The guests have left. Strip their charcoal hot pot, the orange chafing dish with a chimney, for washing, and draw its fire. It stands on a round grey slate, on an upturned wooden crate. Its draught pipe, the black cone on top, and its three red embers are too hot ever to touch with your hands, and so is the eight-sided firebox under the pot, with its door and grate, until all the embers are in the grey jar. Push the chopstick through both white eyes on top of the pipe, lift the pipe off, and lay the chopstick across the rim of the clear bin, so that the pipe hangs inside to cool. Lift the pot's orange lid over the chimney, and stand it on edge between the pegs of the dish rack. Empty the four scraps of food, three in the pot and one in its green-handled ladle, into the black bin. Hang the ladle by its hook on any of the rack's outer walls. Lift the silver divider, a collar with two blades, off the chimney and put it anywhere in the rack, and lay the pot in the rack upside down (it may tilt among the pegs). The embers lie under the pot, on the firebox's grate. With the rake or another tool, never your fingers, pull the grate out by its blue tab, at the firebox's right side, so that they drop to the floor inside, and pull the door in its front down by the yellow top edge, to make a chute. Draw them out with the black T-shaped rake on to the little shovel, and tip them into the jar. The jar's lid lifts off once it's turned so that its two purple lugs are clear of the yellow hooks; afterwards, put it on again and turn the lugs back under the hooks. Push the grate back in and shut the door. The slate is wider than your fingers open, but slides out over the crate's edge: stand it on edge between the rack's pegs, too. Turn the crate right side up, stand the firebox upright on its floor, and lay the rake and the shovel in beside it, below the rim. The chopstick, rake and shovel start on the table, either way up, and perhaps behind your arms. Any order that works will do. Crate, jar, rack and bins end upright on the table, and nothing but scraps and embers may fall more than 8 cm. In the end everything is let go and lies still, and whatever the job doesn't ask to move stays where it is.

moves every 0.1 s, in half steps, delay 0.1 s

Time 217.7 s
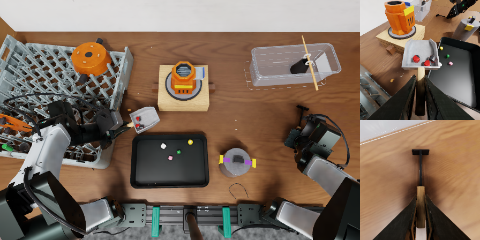C570 R607694303528576559592497461014 L455669301576555534541500409014

R476520493497494510490
R478518494497494510490
R477520491495494509490
R477520491495494509490
R481516493498494508490
R481516493498494508490
R482516491498494508527
R480516490496494507527
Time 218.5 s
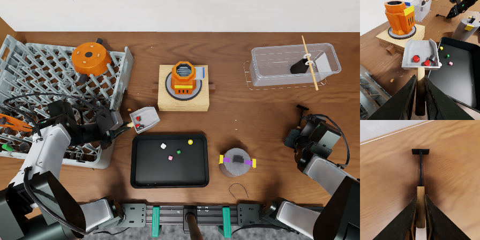C570 R607695303526576559592498462017 L455669301576555534541500409014

R487508495498496503519
R496498500
R496498500
hold
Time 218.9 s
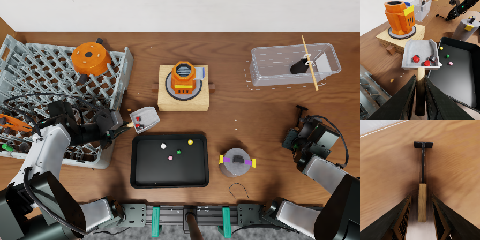C570 R605696302523578558593500463039 L455669301576555534541500409014

R515480509505504491500
R534460518508510484500
R523422504508508486500
R508382491509504489500
R495366504512490484500
R490370524515476479500
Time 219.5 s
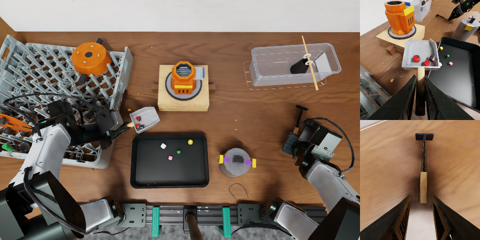C570 R602691296521582554593500464039 L455669301576555534541500409014

R479398523506464478500
R470416515502458478500
R467418515502456478500
R467418515503456476500
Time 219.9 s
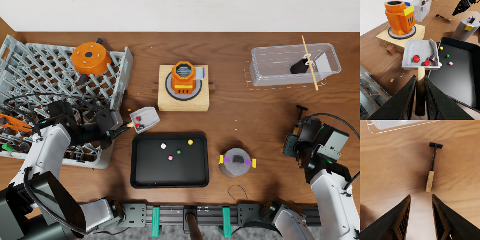C570 R595682293514584552598495482039 L455669301576555534541500409014

R467418515504456477500
R467420513503454479500
R469422512502456478500
R471422510502456478500
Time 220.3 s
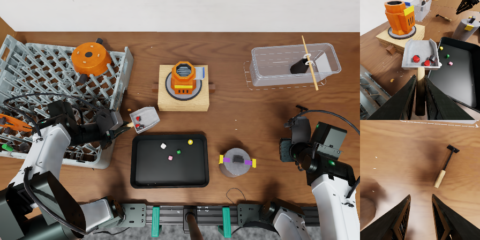C570 R586677290506588547599489508039 L455669301576555534541500409014

R472424509503456476500
R473424510503458476500
R472428509500458477500
R472434509499458478500
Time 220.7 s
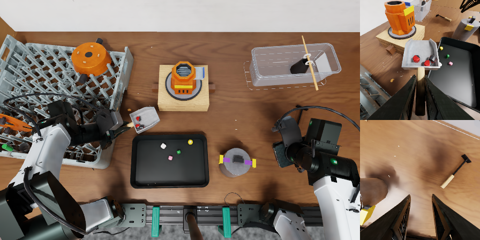C570 R577672286498592539593487535039 L455669301576555534541500409014

R472438509499460478500
R470440508498460480500
R470438508498460480500
R469438509500460481500
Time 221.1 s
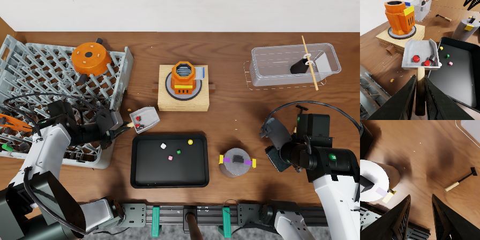C570 R569667282494596529580487559039 L455669301576555534541500409014

R466438510501460482500
R464440509501460482500
R464440509500460484500
R464442509500460484500
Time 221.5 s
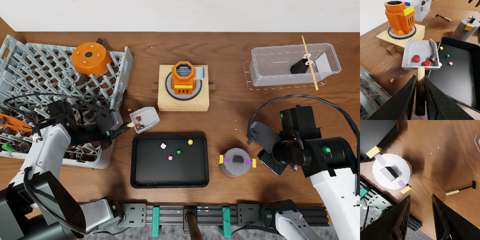C570 R560662279493598518561490578039 L455669301576555534541500409014

R462442510502460485500
R460444509503460488500
R457444509503460488500
R455444508500460488500
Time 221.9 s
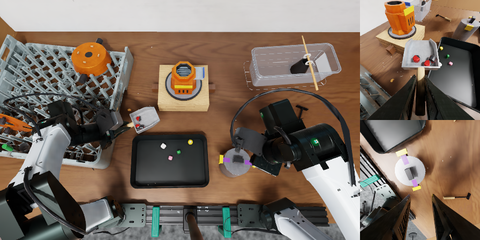C570 R552657275495600508539495592039 L455669301576555534541500409014

R455448508501460491500
R455452508501460491500
R470462515506474494500
R480484521510484499500
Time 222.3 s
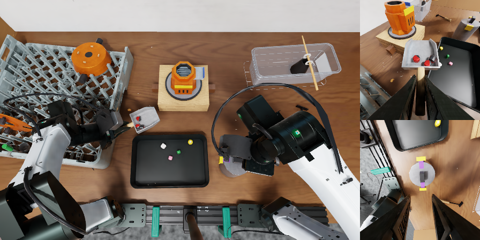C570 R545652272500600498517502599039 L455669301576555534541500409014

R489500522512492500500
R491510518510494499500
R495516516508496498500
R498514515507498497500
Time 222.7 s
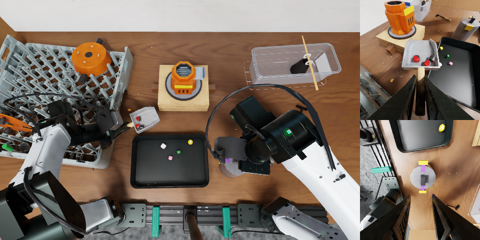C570 R543653272500600497511503599039 L455669301576555534541500409014

R498510515508498498500
R496510514508498498500
R496510514508498498500
R497510517508498498500
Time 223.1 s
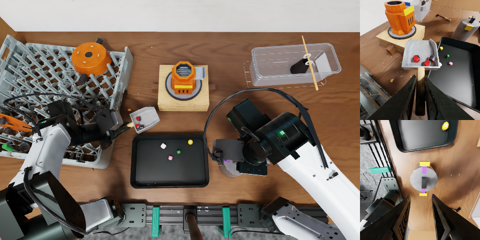C570 R542657272501600496510503599039 L455669301576555534541500409014

R499504518508500498500
R500498516507502500500
R499494518509502501500
R499494518509502501500
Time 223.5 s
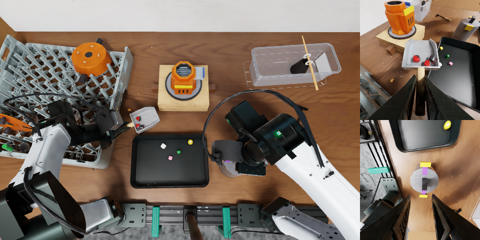C570 R542658271501600496509504600039 L455669301576555534541500409014

R499494518509502501500
R499494518509502501500
R501494514507502500500
R503494511
R502494508
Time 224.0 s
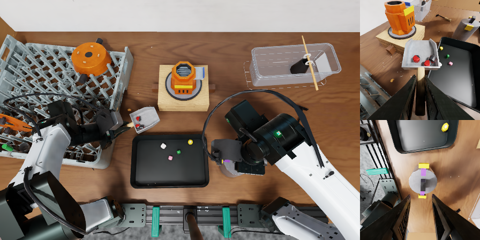C570 R542658272500600497509502600039 L455669301576555534541500409014

R500494507
R500494507
R499494506
R498494503
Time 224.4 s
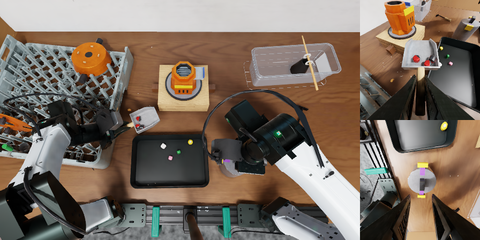C570 R542658273501600498509501600039 L455669301576555534541500409014

R498494503
R498494503
R498496503
hold
hold
